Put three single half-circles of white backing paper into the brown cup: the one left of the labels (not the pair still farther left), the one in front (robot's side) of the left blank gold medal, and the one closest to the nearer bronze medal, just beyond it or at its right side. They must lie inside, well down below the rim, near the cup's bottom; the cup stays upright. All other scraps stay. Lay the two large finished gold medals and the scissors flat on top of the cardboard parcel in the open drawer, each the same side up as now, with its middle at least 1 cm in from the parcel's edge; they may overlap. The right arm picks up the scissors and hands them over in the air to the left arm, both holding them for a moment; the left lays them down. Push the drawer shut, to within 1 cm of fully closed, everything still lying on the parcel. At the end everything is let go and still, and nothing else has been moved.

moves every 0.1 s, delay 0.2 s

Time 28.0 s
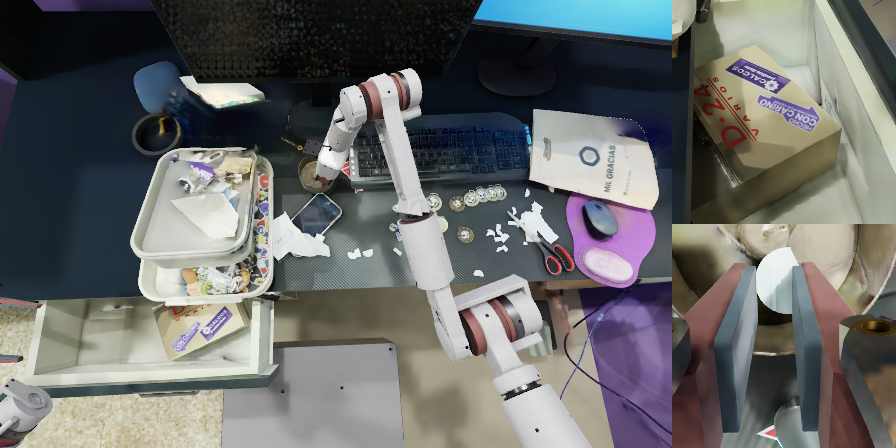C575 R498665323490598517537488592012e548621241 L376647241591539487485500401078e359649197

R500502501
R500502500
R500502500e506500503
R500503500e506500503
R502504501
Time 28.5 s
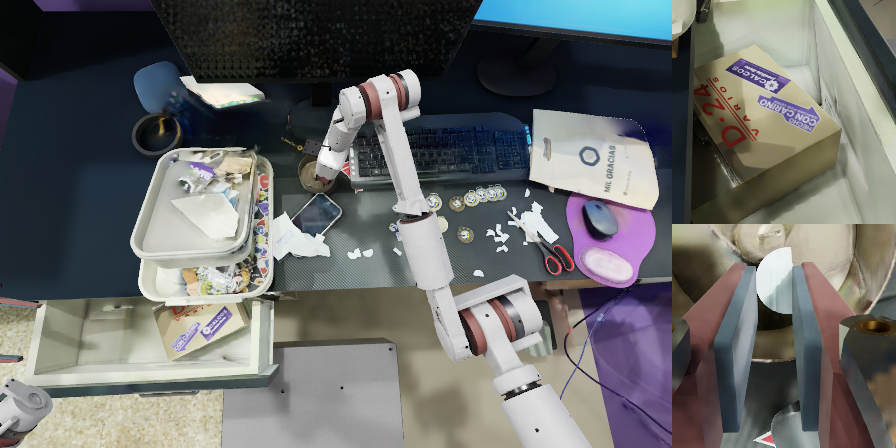C575 R498667323489598516537489592012e548621241 L376647241591539487485500401078e359649197

R500502501
hold
hold
hold
hold
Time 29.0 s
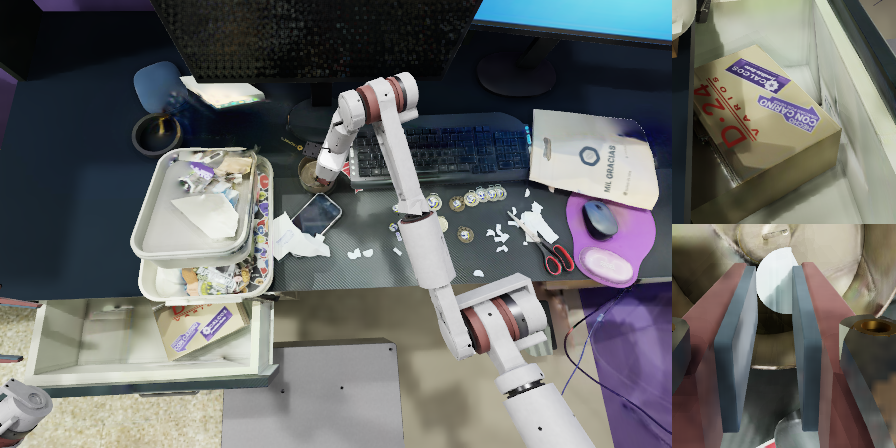C575 R498668323490598516536488592012e549621241 L376647241591539487485500401078e359649197

hold
R500500500500500500514
R500500500500500500507
hold
hold
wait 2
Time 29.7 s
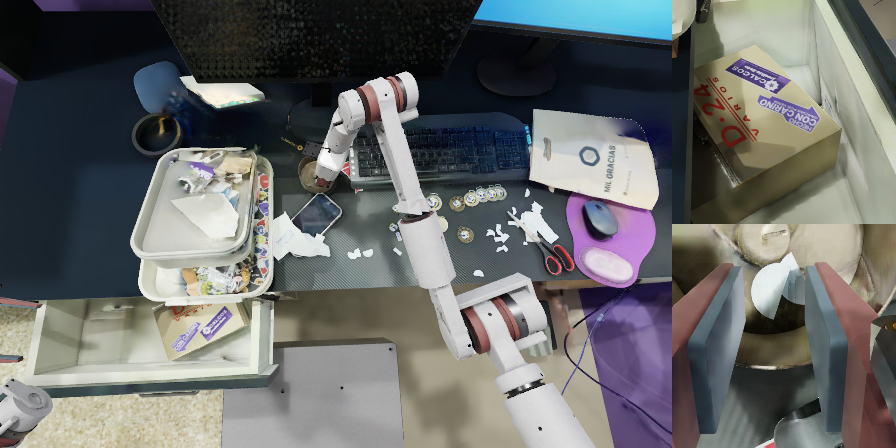C575 R498668323490598516536488592020e549621241 L376647241591539487485500401078e359649197

R501494499
R501489498
R501487498
R501486498
R501487498
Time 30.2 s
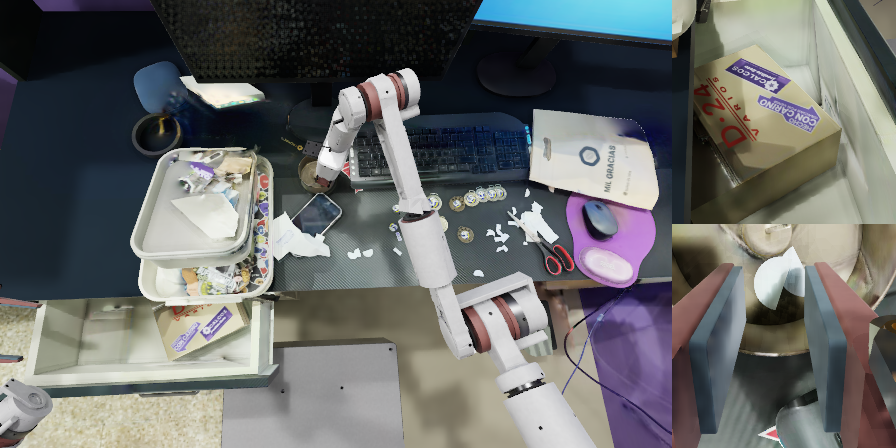C575 R499665323490598516536488592020e549620242 L376647241591539487485500401078e359649197

R501493499
R500498500
hold
hold
R503501496500498499500e501503499
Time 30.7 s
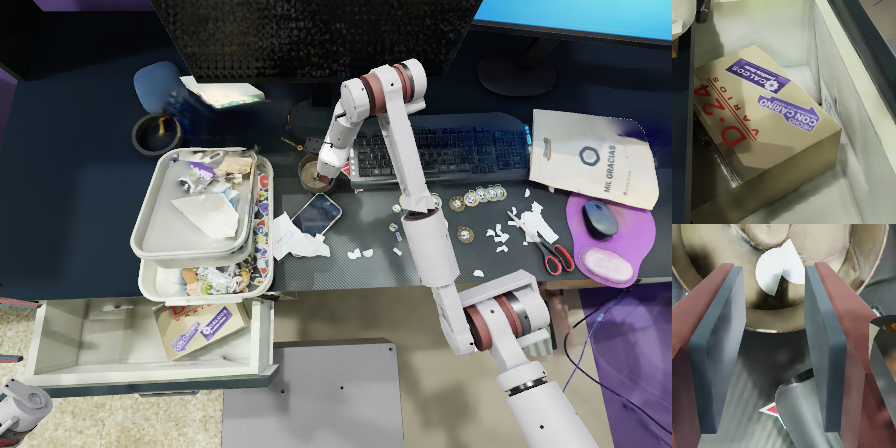C575 R499661322490598516536488593020e550622241 L376647241591539487485500401078e359649197

R509505485499492497500e504511494
R517511471497485496500e507521487
R524515458496481495500e510529481
R529517448495478494500e513534475
R530516442495476494500e513535472
R530515441495477495500e513533470
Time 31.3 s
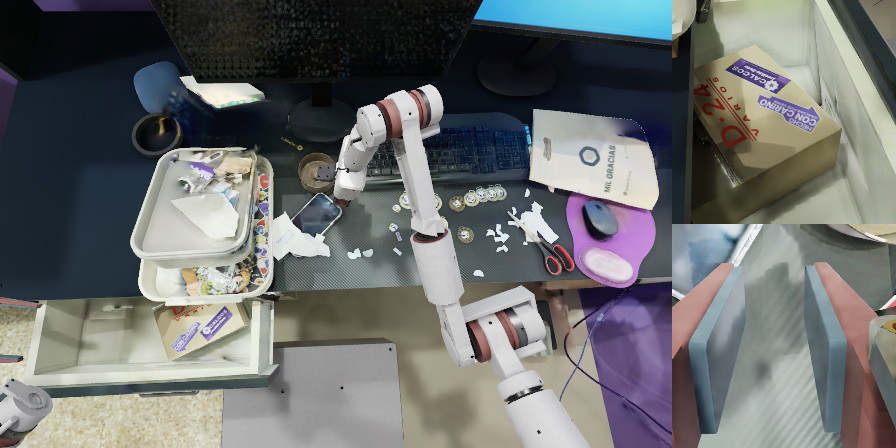C575 R509666305494599509506492599020e553630235 L376647241591539487485500401078e359649197

R527513445495479496500e512528472
R521510455495484497500e509521478
R512506473497491498500e505512486
R504502490499497499500e502505494
R501501498
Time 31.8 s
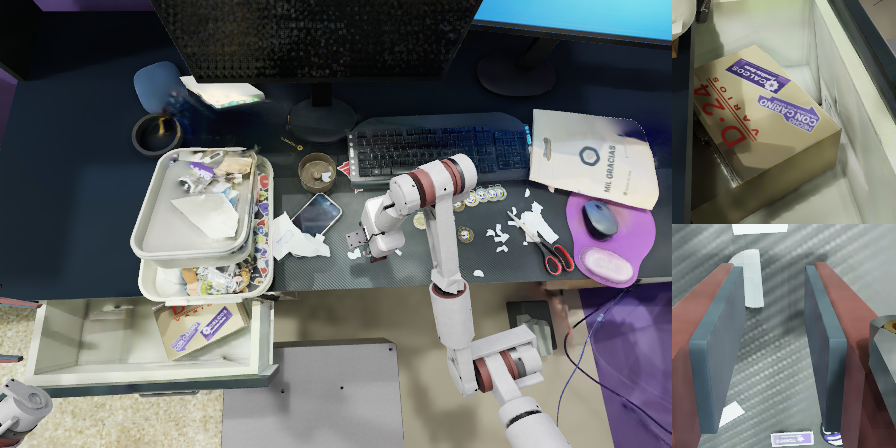C575 R522671280500600499472501596020e559643223 L376647241591539487485500401078e359649197

hold
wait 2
R500502500500500500505
R500504500500500500505
R500504499
R500504499500501500500
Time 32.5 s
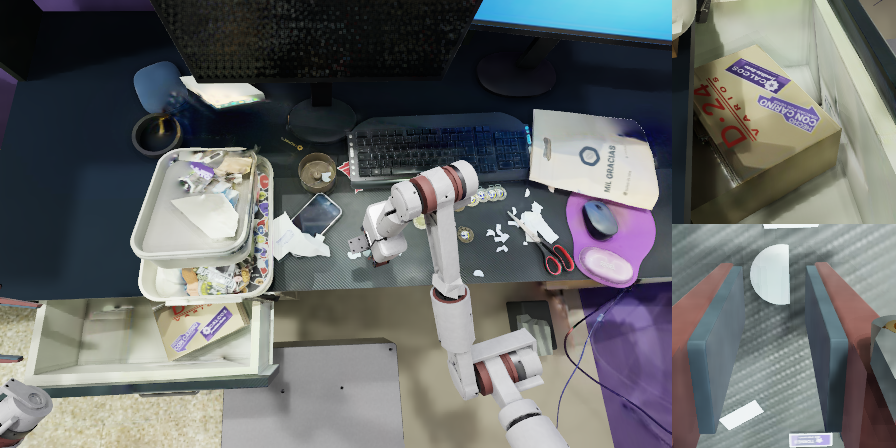C575 R522672280500600499472501596023e559644222 L376647241591539487485500401078e359649197

R500503500
R500503500
R500503499e507501501
R499503499e508501502
R501503501500501500500
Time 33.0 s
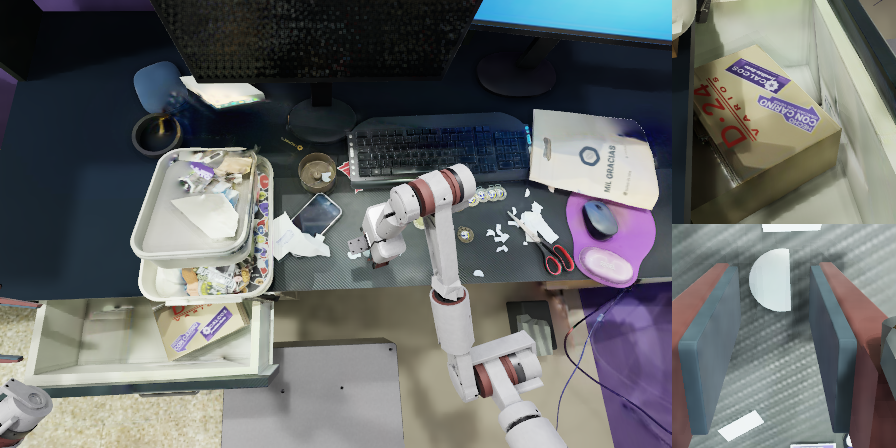C575 R522674279500600499473501596023e560644221 L376647241591539487485500401078e359649197

R500502500
R500502499
R500502500
R500502500
R500503500
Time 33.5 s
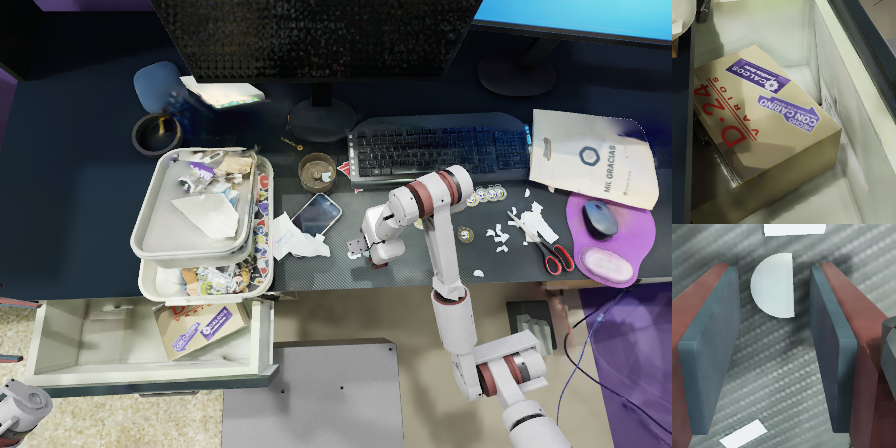C575 R522675280500600500474500596023e561645221 L376647241591539487485500401078e359649197

R500503500500501500500
R500502499
R500502499e507500502
Re507500502
hold
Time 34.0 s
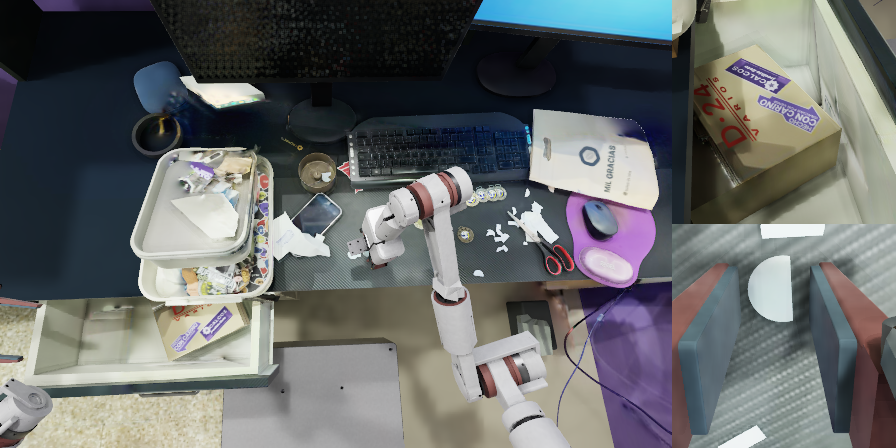C575 R522675280500600500475500597024e562645221 L376647241591539487485500401078e359649197

hold
hold
R500501500500500500486
R500501500500500500486
R500501499500499500489
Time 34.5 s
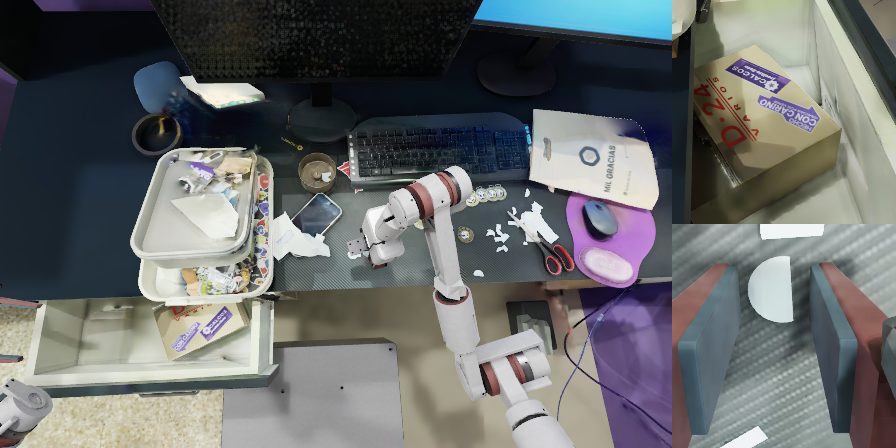C575 R522675280499600500475500597021e563645222 L376647241591539487485500401078e359649197

R500500499
hold
hold
R500500500500500500506
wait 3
R500494500500500500509
R500488500
R500486500
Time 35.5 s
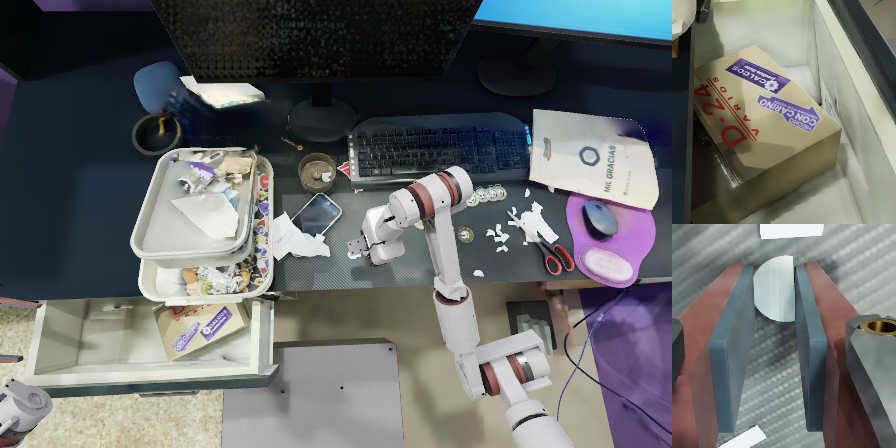C575 R523674279500600499475501597014e563644222 L376647241591539487485500401078e359649197

R500486501
R500491501
R500497501
hold
hold
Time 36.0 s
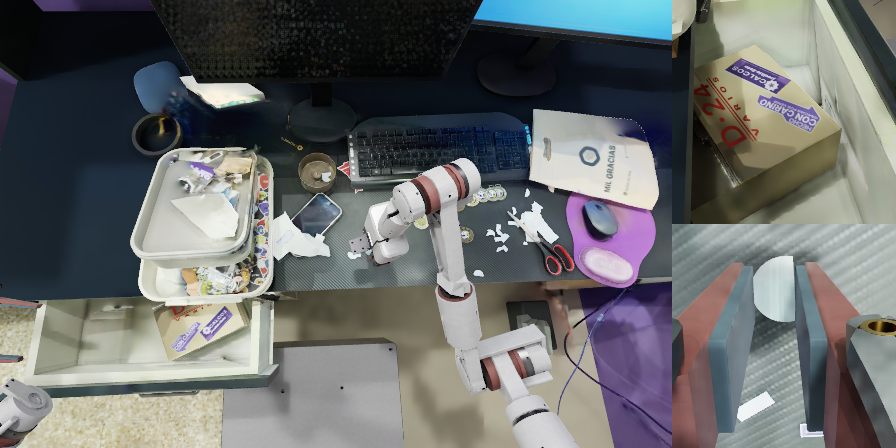C575 R523670279500600499475501597014e562643225 L376647241591539487485500401078e359649197

hold
R498499502500502500500e498499501
R496498508501506500500e496496504
R492497517502510501500e495493507
R488496524502515502500e492490510
R486495529503519503500e490487512
R483493534503521504500e489485514
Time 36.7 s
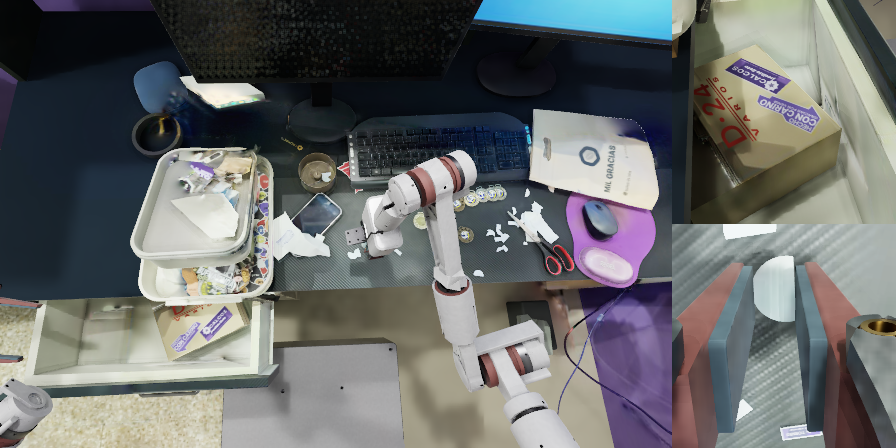C575 R519669287498600503494497600014e559639228 L376647241591539487485500401078e359649197

R482492536503523504500e487482515
R481492536503524504500e487481515
R480492535502524504500e487480515
R479491534502524505500e486479514
R479491531503523505500e487480512
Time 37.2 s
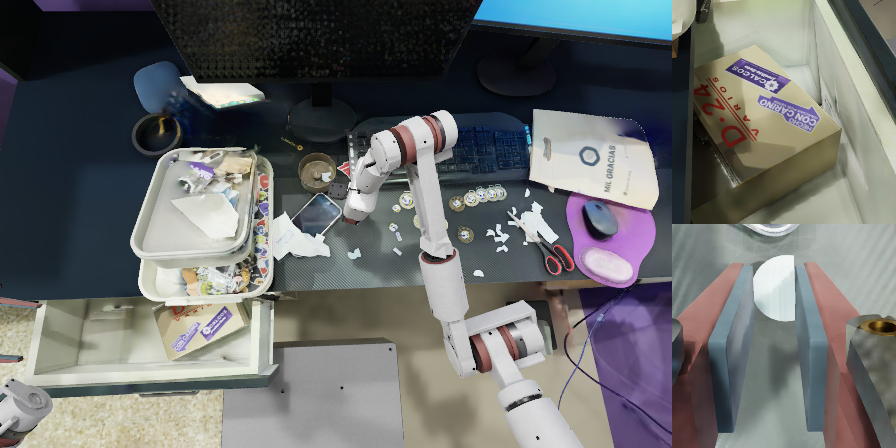C575 R509666305494599509536494593014e553631234 L376647241591539487485500401078e359649197

R481491528502521504500e488481511
R484492524501518504500e489482510
R486494519501514503500e491486507
R490496513501510502500e494490505
R494497508501506502500e497495502
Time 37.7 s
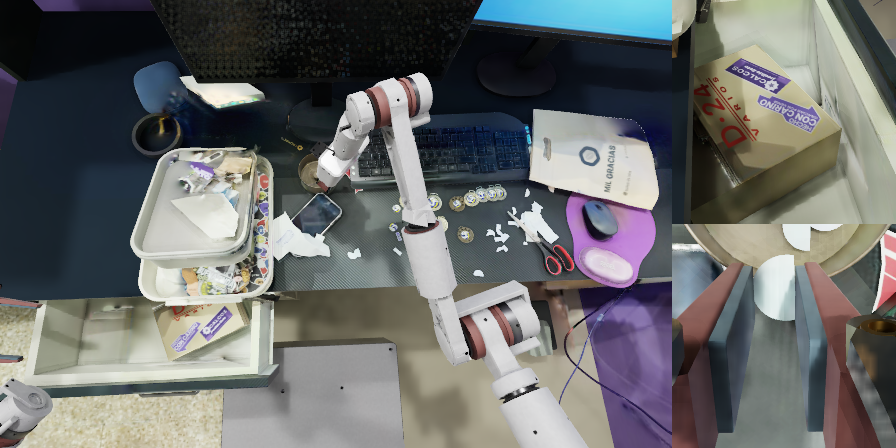C575 R499662319491598516569495572014e548622239 L376647241591539487485500401078e359649197

R498499503e499498501
hold
hold
hold
hold
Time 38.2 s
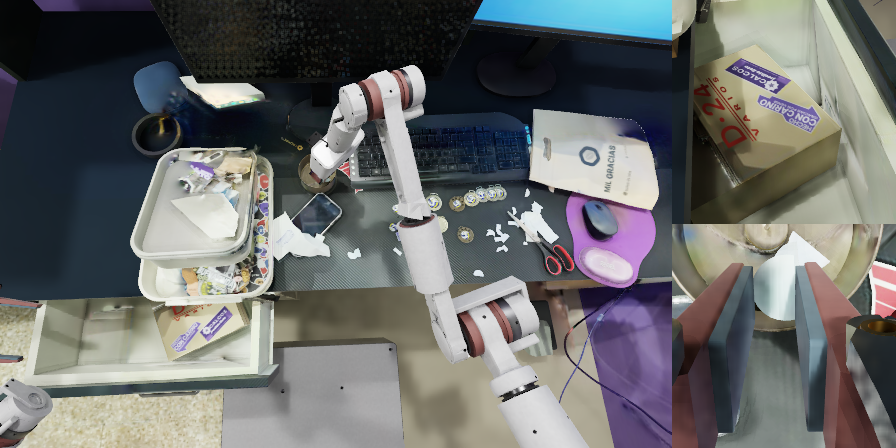C575 R498661321490598517572495569014e547621240 L376647241591539487485500401078e359649197

R499503500
R499505501
R499506501
R499505501
R499505500
R499505500
R500504500e506500503
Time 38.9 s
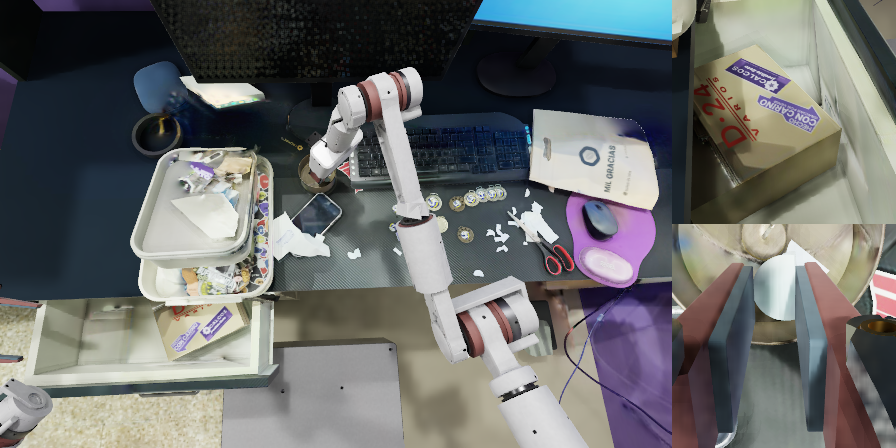C575 R498663322490598517572495569014e547621240 L376647241591539487485500401078e359649197

R500503500e507499504
R501503501
R500503501
R500503501
R500503500
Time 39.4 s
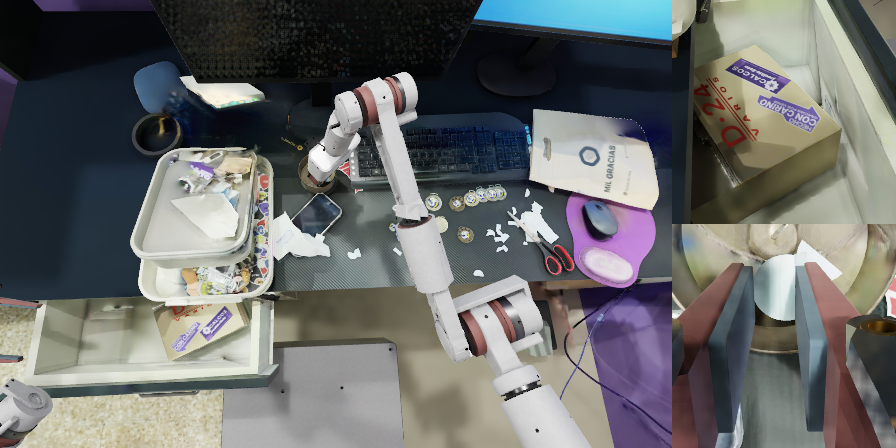C575 R497665321490598517572496569014e548621240 L376647241591539487485500401078e359649197

R499503500
R500502501
R500502500
R500502500
R499502500
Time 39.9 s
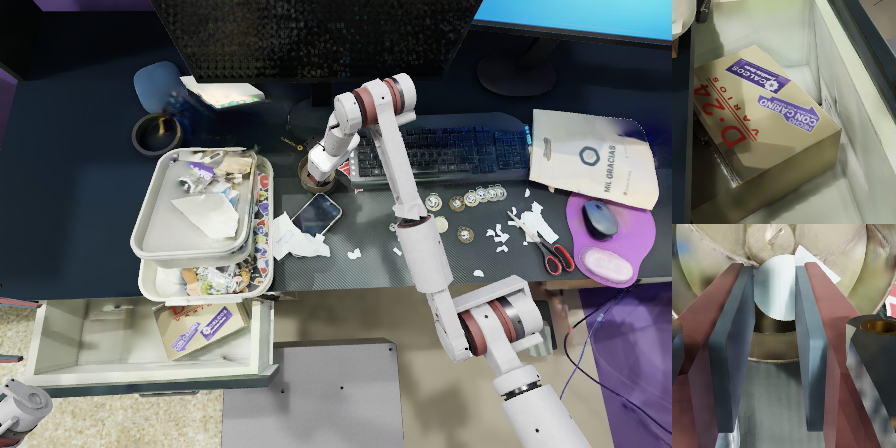C575 R497666322490598517572495569014e548621240 L376647241591539487485500401078e359649197

R500503501
R500503500e505499503
R499502500e505499503
R502502501
hold
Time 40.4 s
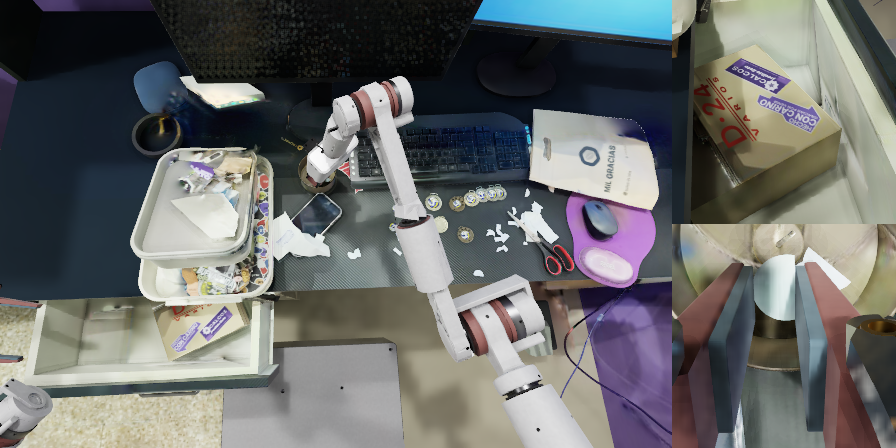C575 R496668321490598517572496570014e549622240 L376647241591539487485500401078e359649197

hold
hold
hold
R500500500500500500514
R500500500500500500507
hold
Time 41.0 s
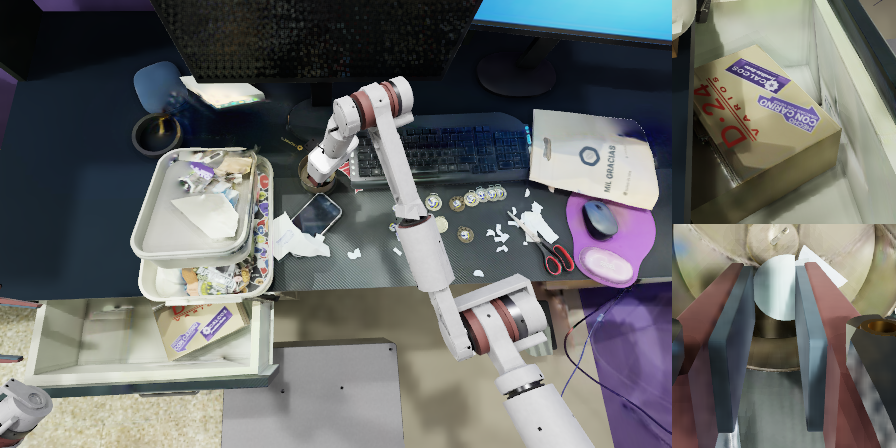C575 R497668322490598517572496569017e549622241 L376647241591539487485500401078e359649197

hold
hold
hold
R500494499
R501488498
R501486498
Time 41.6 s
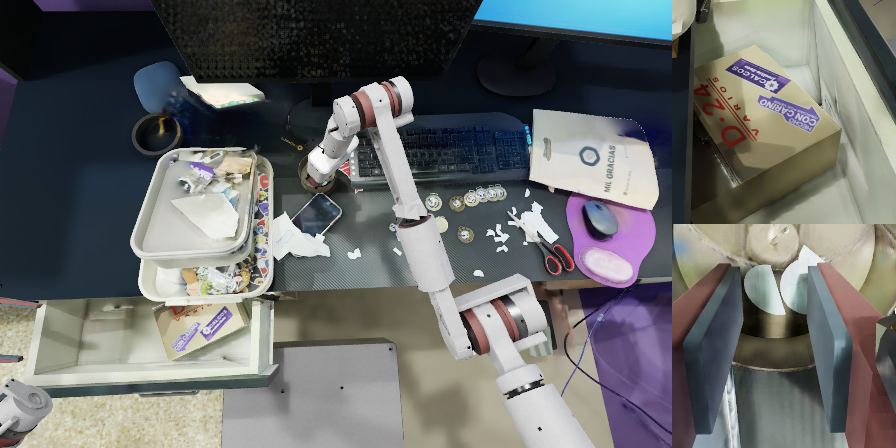C575 R497667321490598516572496569022e549621241 L376647241591539487485500401078e359649197

R501486498
R501486498
R500492500
R500498501
hold
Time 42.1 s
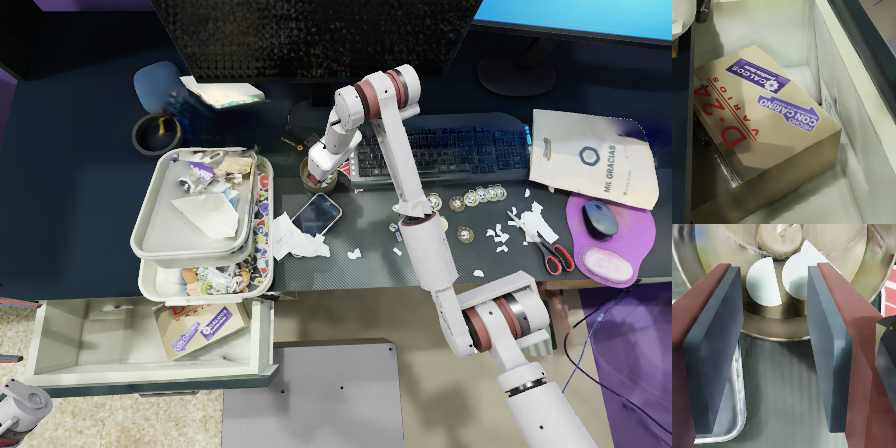C575 R498661320490598517572495570022e550620242 L376647241591539487485500401078e359649197

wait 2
R505501499499503500500e501501500
R520504498497512500500e507504499
R538509496495522501500e514509498
R554512493493530501500e520513496
R563513490491536501500e523515495
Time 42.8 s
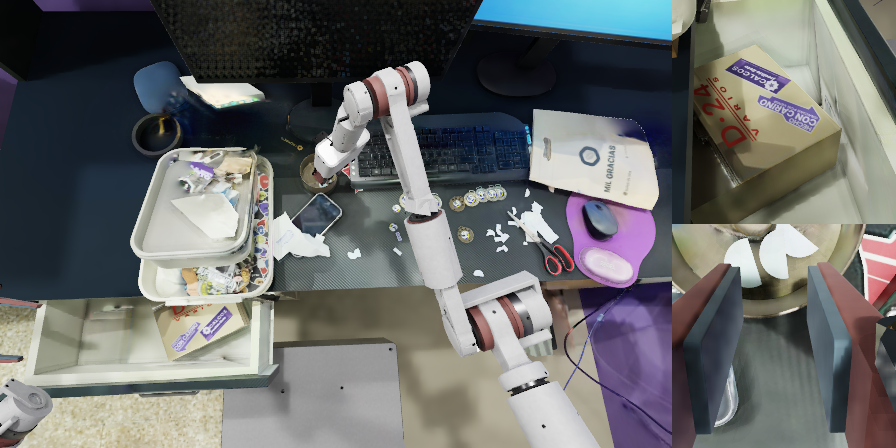C575 R506662320492599514583498555022e553622242 L376647241591539487485500401078e359649197

R567514487491539500500e525515494
R565513484492538499500e525516493
R557511483494533499500e522514492
R546508485495527499500e518512493
R527505491497516499500e511506496
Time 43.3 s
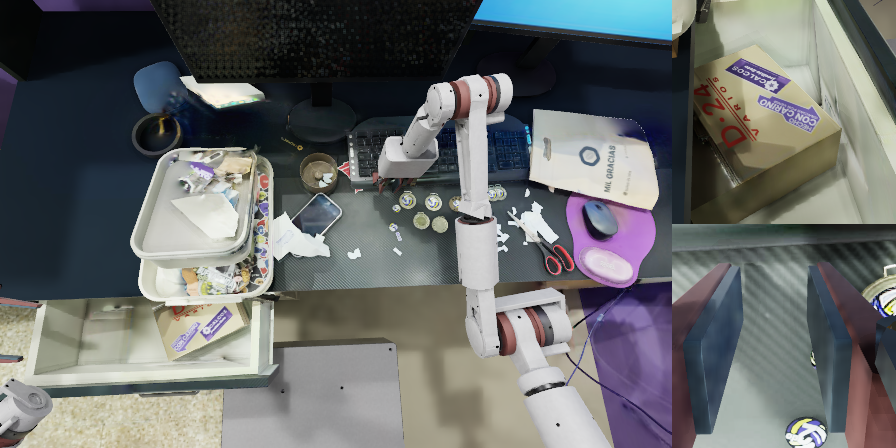C575 R539669313499600502599501489022e563628240 L376647241591539487485500401078e359649197

R510502497499505500500e504502498
hold
hold
hold
hold
